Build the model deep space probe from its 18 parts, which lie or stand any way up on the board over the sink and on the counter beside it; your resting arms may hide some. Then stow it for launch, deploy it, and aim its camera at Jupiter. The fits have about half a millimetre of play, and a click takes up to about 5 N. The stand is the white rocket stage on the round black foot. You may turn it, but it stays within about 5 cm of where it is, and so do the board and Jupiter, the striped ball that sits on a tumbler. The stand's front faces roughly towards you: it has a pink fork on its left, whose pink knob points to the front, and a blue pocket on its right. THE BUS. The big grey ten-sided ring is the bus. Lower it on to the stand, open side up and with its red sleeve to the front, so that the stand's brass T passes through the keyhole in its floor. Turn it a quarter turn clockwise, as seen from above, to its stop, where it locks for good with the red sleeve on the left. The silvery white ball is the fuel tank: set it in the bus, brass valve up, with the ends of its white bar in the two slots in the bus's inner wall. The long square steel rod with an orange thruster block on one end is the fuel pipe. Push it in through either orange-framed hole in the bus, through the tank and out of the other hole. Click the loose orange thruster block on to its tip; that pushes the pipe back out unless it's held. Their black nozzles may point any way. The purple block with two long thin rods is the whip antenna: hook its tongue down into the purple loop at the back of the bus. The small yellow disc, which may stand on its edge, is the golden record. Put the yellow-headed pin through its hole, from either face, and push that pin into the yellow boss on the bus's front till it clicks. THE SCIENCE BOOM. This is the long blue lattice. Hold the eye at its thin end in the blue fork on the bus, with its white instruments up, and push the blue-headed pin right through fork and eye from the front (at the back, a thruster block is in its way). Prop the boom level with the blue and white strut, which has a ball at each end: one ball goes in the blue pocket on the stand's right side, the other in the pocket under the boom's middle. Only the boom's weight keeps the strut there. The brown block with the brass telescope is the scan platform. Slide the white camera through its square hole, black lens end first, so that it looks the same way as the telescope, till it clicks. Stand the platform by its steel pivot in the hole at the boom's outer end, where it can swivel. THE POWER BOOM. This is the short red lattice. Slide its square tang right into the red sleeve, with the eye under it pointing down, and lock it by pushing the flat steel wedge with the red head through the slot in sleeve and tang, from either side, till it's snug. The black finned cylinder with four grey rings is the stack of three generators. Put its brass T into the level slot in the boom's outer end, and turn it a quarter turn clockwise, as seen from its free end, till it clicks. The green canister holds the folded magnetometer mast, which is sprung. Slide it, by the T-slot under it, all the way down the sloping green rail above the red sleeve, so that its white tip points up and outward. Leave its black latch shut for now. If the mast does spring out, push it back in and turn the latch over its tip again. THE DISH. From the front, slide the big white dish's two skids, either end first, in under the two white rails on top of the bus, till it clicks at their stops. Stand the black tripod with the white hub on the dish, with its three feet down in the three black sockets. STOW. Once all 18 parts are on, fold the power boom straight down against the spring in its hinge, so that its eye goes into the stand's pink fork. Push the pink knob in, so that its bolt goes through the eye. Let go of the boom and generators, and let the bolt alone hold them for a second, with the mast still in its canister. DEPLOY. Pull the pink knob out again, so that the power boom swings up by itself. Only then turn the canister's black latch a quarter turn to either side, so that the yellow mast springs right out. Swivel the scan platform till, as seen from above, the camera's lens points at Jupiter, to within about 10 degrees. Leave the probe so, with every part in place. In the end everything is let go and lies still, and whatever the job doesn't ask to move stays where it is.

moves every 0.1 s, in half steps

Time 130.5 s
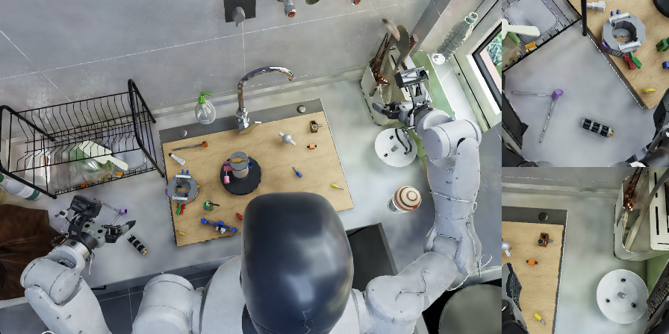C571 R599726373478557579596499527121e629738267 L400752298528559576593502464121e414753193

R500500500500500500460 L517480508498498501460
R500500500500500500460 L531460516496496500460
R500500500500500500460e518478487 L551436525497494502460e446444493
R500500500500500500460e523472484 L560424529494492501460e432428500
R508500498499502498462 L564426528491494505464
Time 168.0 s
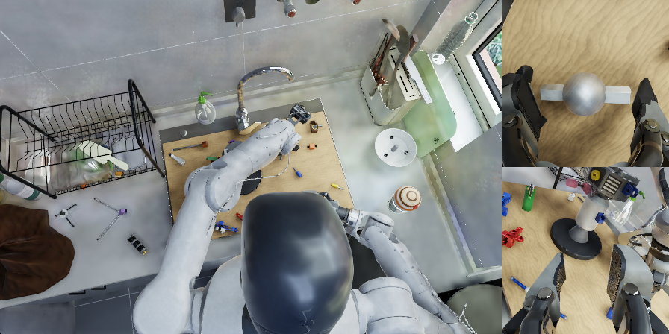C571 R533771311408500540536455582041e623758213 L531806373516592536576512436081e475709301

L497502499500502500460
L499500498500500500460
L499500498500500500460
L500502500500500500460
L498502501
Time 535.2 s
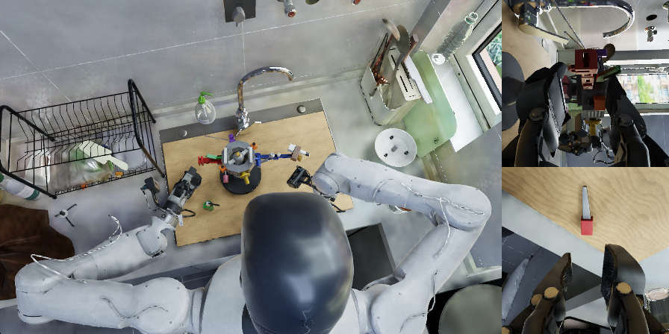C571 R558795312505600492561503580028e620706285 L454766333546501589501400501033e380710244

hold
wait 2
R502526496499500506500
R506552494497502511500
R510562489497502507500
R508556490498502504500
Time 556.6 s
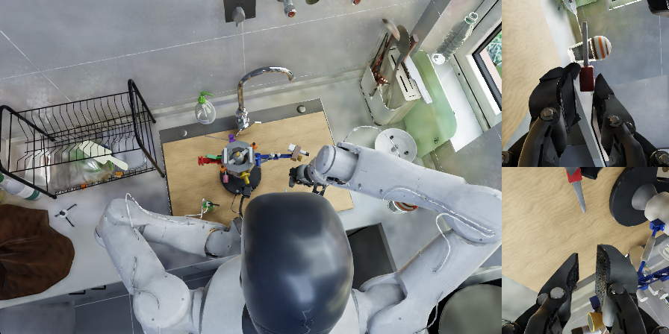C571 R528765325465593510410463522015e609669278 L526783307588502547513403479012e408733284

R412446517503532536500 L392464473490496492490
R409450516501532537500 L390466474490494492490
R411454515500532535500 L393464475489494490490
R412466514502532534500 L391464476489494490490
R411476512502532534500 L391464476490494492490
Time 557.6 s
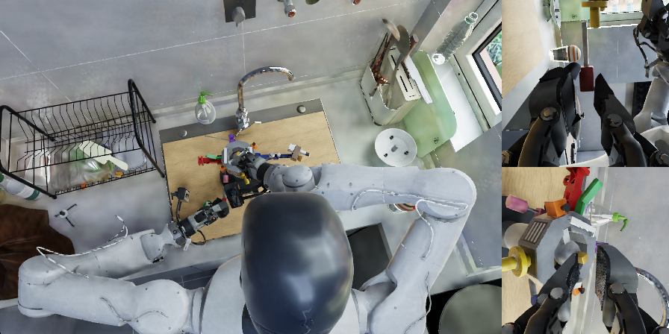C571 R485748335432555549476421556015e598681291 L478768307585499552501400497012e381710248

R442500501499518522500 L456490593496498500490
R469504500499510510500 L466492582497500502490e503500512
R488506496 L474492565497500502490e502504511
Re502510503 L484496536
L496500512
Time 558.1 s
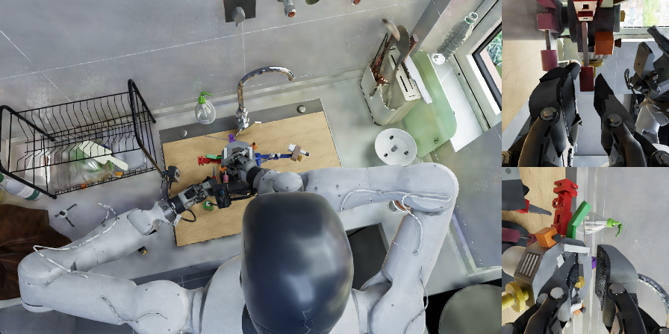C571 R479749335432551552484420557015e593684295 L471766323585502552501400501012e381709250

hold
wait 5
L501500502
L500498504
L500498507
L501500509
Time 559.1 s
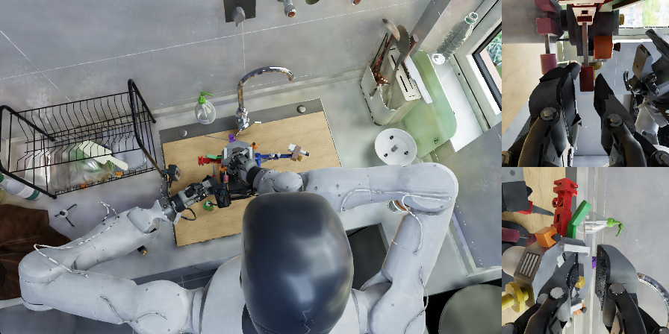C571 R479749335432551553485420558015e593685295 L471766324585501552501400501012e382709251

L501500509
L500500507
L500500504500502500490
hold
hold
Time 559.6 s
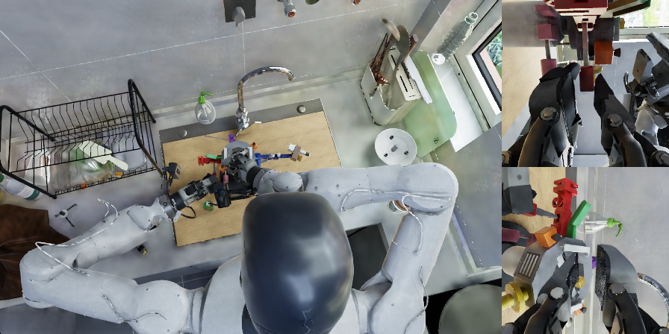C571 R479749335432551553485420558015e593685295 L472766325586502552501400501012e382709252

hold
hold
L500500504
L500500507500496500490
L500500507
L500500504
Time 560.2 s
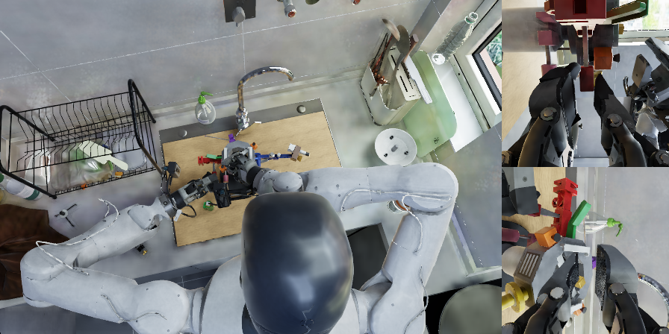C571 R479749335432551553485420558015e593685295 L471766326585501553501400501012e382709253

L501500506
L500500507
L500500504
hold
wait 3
L500500504
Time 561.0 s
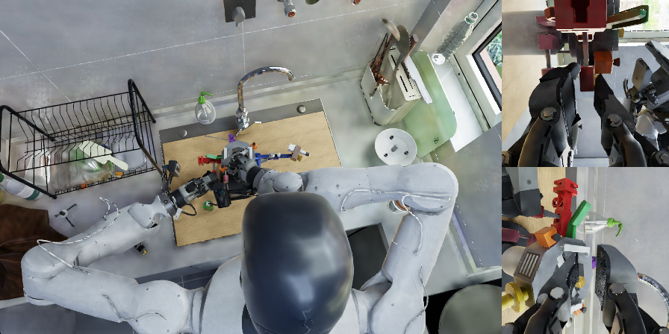C571 R479749335432551553485420558015e593685295 L472766328585501553501400501012e382709254

L500500507
L500500507
L500500507498500501490
L500500507
L499500506
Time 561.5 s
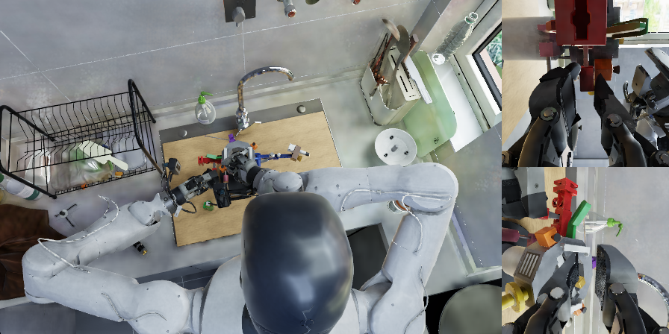C571 R479749335432551553485420558015e593685295 L471766329585502553502400502012e383709255

L500500507
L500500504
L499500506e500510496
L500500507e500510496
L499500506
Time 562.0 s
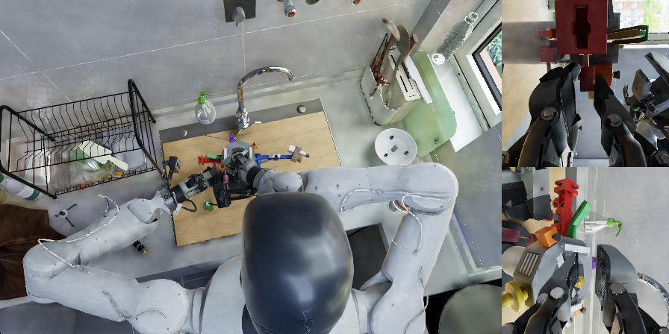C571 R479749335432551553485420558015e593685295 L472766331585502553502400502012e383710255

hold
hold
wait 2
L498500504
L499500506
L498500508500502500490
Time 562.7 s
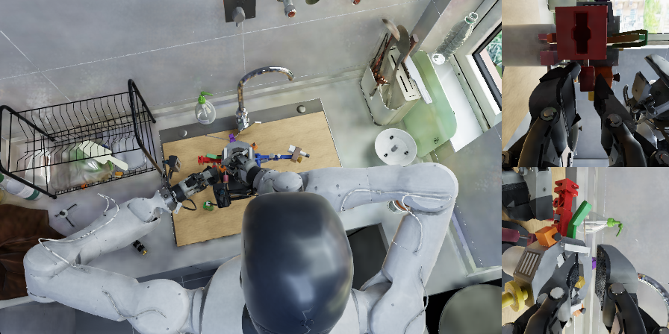C571 R479749335432551553485420558015e593685295 L471766332585502553502400502012e383710255

L498500508
L498500508
L499500510
L500500507
L500500504
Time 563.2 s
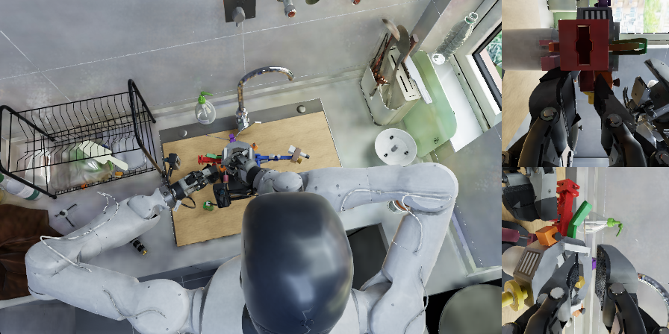C571 R479749335432551553485420558015e593685295 L471766333585502552502400502012e383711256

L500500504
hold
Le499508494
Le499508494
hold
hold
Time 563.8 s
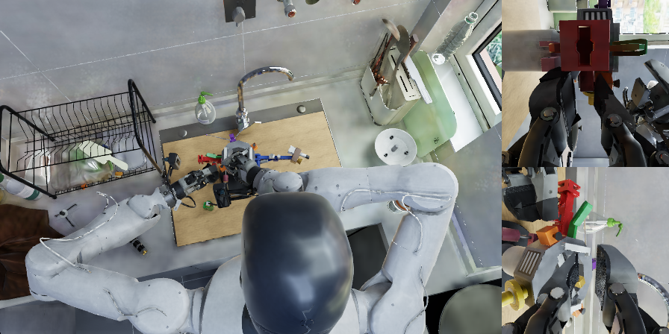C571 R479749335432551553485420558015e593685295 L471766334585502552502400502012e383712256

hold
L500500500500500500514
L500500500500500500509
L500500500500500500506
hold
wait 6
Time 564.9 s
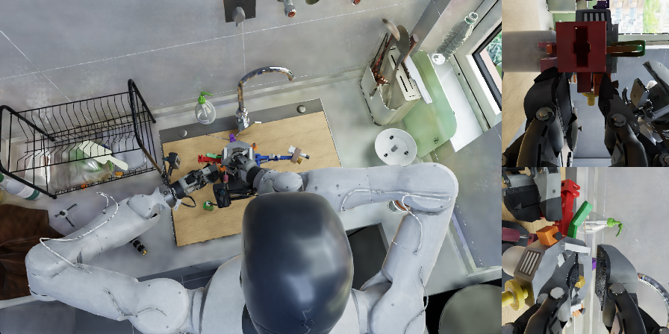C571 R479749335432551553485420558015e594685295 L471766334585502552501400501020e383711255

R521492508 L484500489500500500518
R542484514 L466500479500500500518
R567472525 L454504472501500502511
R582468530 L455504469502502503500
R592462535 L465518465508504516500
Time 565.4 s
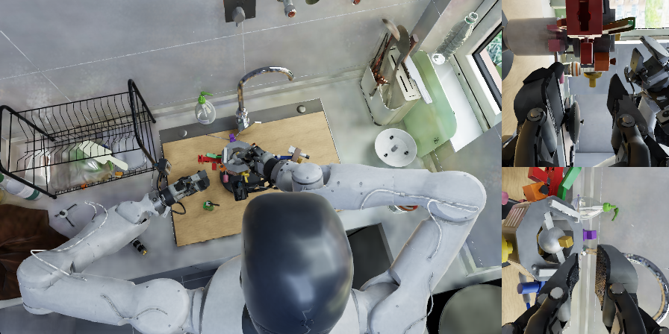C571 R493744340432551552484420558015e606684288 L463767327586504551505400499037e381710248

R595462536 L473530465513506529500
R596460537e580516443 L474538457519510538500
R596460537e575522442 L470540451521512541500
R593460537 L463540452522512543500
R590460536 L461536456523512545500
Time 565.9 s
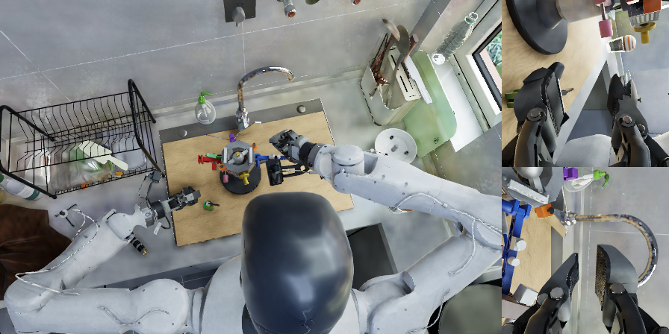C571 R516735348432552552483420558015e624686275 L454779315585528544540410480037e379707236

R576468531 L456532463525514544500
R563472527 L454528467523514542500
R534484514 L451526469523516542500
R511494507 L451522469523518542500
L449516475523518542500
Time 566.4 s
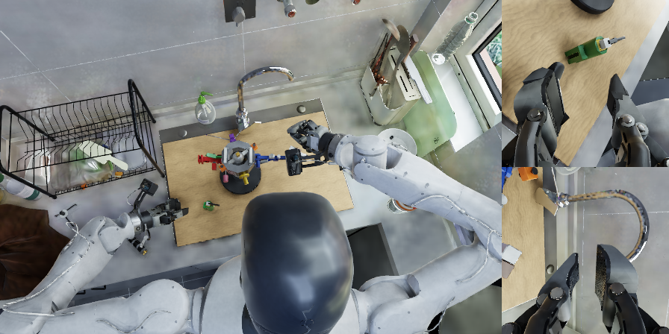C571 R526731352432551553485420558015e629688269 L441788305576552539566439455037e380705223

L449512475522520540500
L448510476522524540500
L449510478522524540500
L450506479522526540500
L452500480519530538500
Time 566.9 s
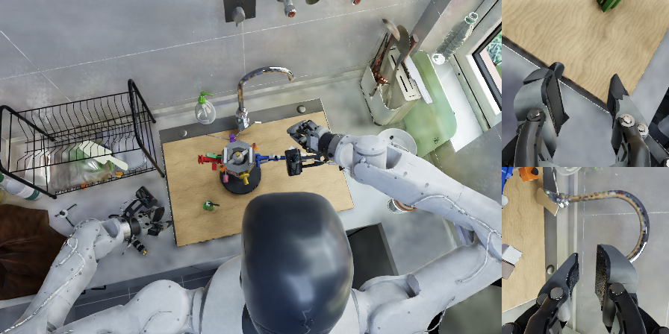C571 R526731352432551553485420558015e629688269 L427792298561571535568476431037e383703212

L455496483518532536500
L456494485518532536500
L457492484518534536500
L458490486517536534500
L463490485514538531500e505482490
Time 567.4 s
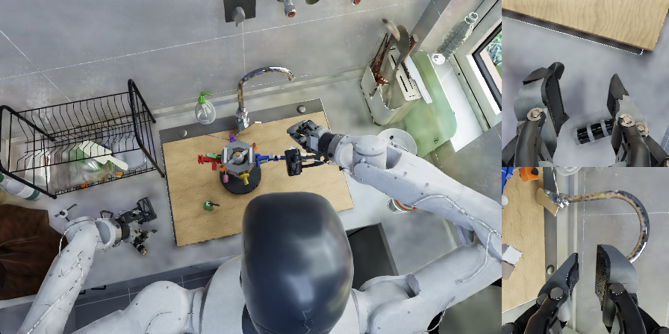C571 R526731352432551553485420558015e629688269 L414791294545584529544507411037e385703206

L466488486512540530500e504476495
L467490481507542531500
L469488484508542528500
L470488486508542528500
L471486487506544529500e501464506
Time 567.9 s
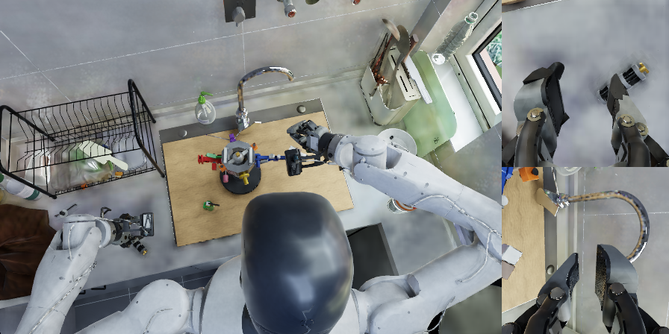C571 R526731352432551553485420558015e629688269 L405789290530593521503521402037e385700205

L475488482502546527500e499456514
L477488481499546524500
L478488483496546524500
L479488485493548523500
L479488485493546523500e502450529
